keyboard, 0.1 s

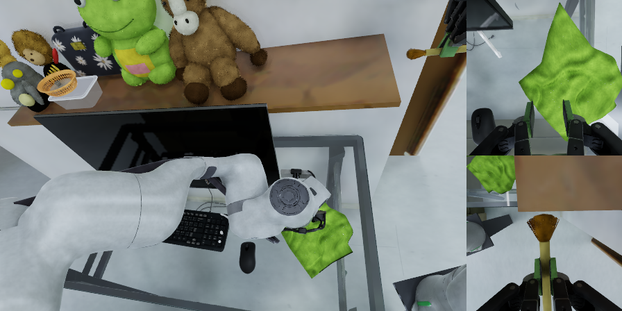R 345 405 494, -16 99 4, 14 -2 99, 12. L 8 775 314, 4 96 27, 99 0 -15, 41. Camera 910, -19 79 59, 97 24 0

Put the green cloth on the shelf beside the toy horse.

R> d4 r2 w8 x12 L> d4 f8 s1
